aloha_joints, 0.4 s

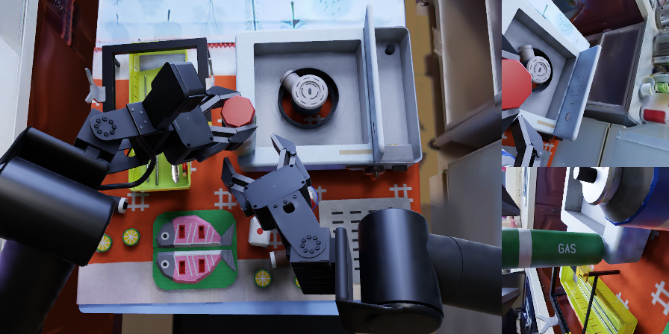R joints -32 -38 72 -128 110 -27 61, 369 23 217, 75 38 -55, -45 89 0, 71. L joints -7 27 -22 -131 3 61 -46, 417 43 256, 37 -74 -57, -90 -45 0, 46. Camera 230 11 843, 19 2 -98, 1 -100 -2
[-0.131, 0.468, -0.380, -2.279, 0.049, 1.062, -0.799, 0.43, -0.564, -0.667, 1.255, -2.242, 1.924, -0.471, 1.073, 0.67]

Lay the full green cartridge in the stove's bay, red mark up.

[-0.131, 0.468, -0.380, -2.279, 0.049, 1.062, -0.799, 0.00, -0.579, -0.622, 1.256, -2.145, 1.947, -0.460, 1.017, 0.68]
